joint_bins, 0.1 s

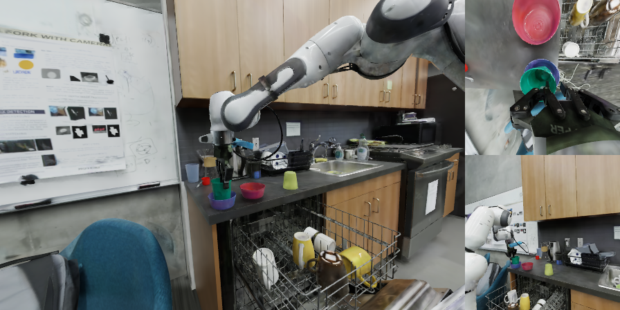R joints 14 32 26 -92 -22 124 -42, 580 404 105, 11 -1 -99, -99 0 -11, 34. Camera -17 604 292, 92 -37 -11, -38 -92 -6

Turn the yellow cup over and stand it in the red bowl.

128 127 128 128 128 127 128 103
